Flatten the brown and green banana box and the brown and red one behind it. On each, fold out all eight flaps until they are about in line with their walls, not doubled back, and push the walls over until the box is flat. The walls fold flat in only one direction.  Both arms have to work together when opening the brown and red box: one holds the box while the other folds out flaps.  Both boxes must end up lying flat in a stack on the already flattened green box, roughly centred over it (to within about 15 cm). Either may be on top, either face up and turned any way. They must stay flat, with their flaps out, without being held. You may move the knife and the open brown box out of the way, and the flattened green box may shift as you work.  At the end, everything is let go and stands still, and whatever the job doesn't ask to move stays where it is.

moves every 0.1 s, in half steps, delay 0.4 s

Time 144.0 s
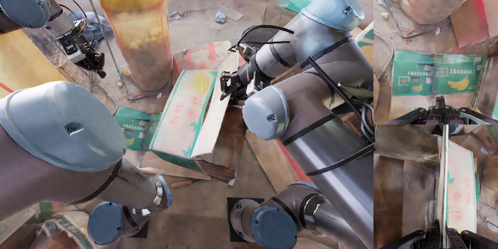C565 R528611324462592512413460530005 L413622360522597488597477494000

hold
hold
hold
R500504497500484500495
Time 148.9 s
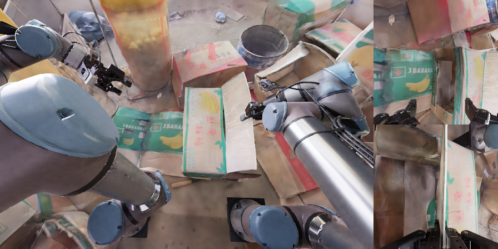C565 R556644321443582504418443505005 L435636351567573487574433498080

R500504497 L538524483499498474500
R500504497 L538524483499498474500
R500504497 L539526484499498474500
L539526484500498473500
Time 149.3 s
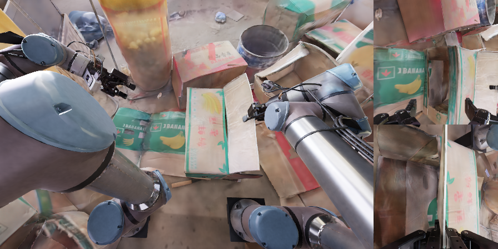C565 R557645321443582503418443505005 L440639349574566488566425499080

L538524486499498474500
L538524486499498474500
L538524486499498474500
L539524484499498474500
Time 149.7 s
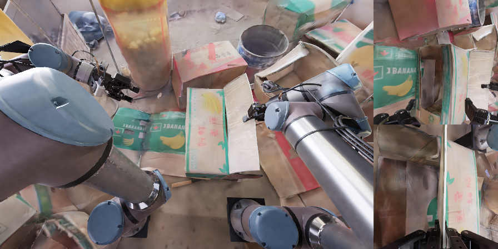C565 R557645321443582503418443505005 L444642347581557489558418500080

L538526483500498473500
L536524484500498476500
L536524484499498474500
L536524484499496474500
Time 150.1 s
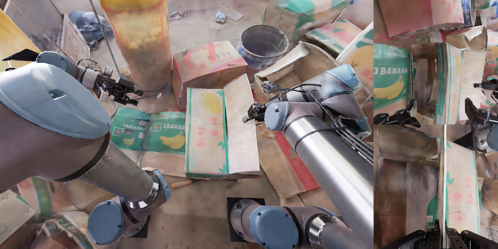C565 R557645320443582503418443505005 L449645345587548489549413500080

L539524484499496474500
L539526484500496473500
L538524486499498474500
L536524484500498473500
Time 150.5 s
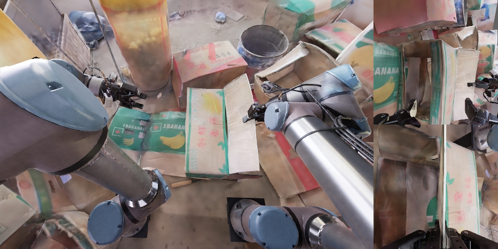C565 R557645320443582503418443505005 L453648343591539489539408501080

L536524484499498474500
L539524484499498474500
L539524484499498474500
L539524484499498474500
